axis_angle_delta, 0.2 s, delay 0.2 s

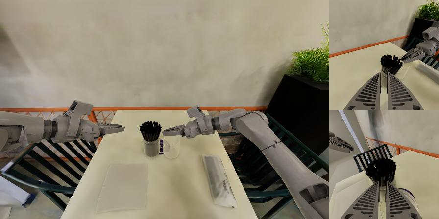R 551 17 182, 25 85 -45, 89 -39 -25, 17. L 494 223 261, 62 -57 -53, -61 -78 12, 17. Base. Camera 46 23 660, 83 0 -56, 1 -100 0

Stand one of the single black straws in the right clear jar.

right position: 0.0 0.2 -0.1; rotation: 0.81 0.42 -0.41 0.2; gripper: 1.7
left position: 0.0 0.0 0.0; gripper: 1.7
base: 0.0 0.0 0.0
